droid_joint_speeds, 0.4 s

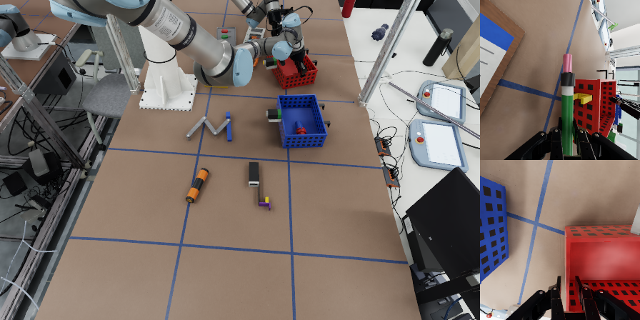R joints 35 -16 38 -58 98 227, 665 94 86, 33 11 -94, -34 94 -1, 31. L joints -52 -113 -48 -202 -126 -107, 559 395 57, 24 -70 -67, 24 -62 74, 22. Camera 416 -1124 1014, -3 58 -82, 100 6 1

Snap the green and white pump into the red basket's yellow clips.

[0.00, 0.00, 0.00, -0.01, 0.00, 0.00, 1.00, 0.00, 0.00, 0.00, 0.00, 0.00, 0.00, 1.00]
